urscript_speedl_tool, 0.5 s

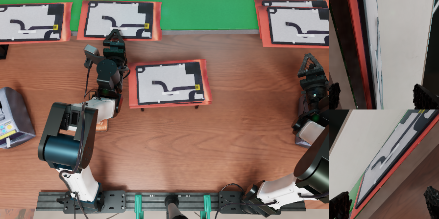R 468 689 398, 3 2 100, 63 77 -4, 75. L -156 705 498, 1 0 100, 7 -100 0, 70. Camera 910, 0 94 33, 100 0 0

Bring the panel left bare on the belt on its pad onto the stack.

speedl(in_tool([0.000, 0.000, 0.000, 0.00, 0.00, 0.00]), a=5) # right
rq_move(56) # right
speedl(in_tool([0.000, 0.000, 0.019, 0.01, 0.01, 0.01]), a=5) # left
rq_move(143) # left
